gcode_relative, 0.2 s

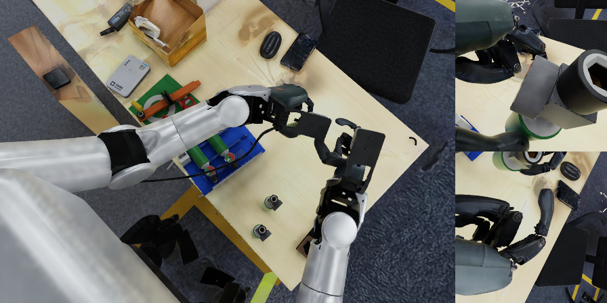R 507 -45 284, 24 96 -13, 97 -25 -4, 34, tips 23 105 128, 3 148 141, -23 94 76, -48 99 82, -69 120 74. L 507 9 209, -2 -58 -81, -100 3 0, 33, tips 20 -63 79, 9 -140 139, -18 -102 65, -33 -120 76, -54 -128 64. Camera 180 -41 901, 23 20 -95, 66 -75 0

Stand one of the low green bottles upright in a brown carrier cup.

T1 G91 G1 X-26.9 Y-23.0 Z-12.3 A-2.4 B-1.6 C1.7 S39.6
T2 G91 G1 X-14.7 Y27.8 Z-5.4 A12.3 B-0.3 C-1.5 S0.0
